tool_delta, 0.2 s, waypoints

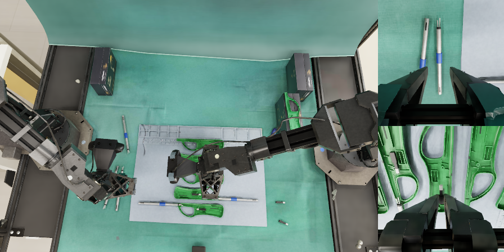R 63 855 141, 4 100 1, 6 -1 100, 5. L -222 826 111, 2 98 17, 100 0 -7, 28. Camera 890, 0 94 33, 100 0 0

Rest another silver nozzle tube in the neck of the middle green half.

R509501489501504501495 L501499501501501500499
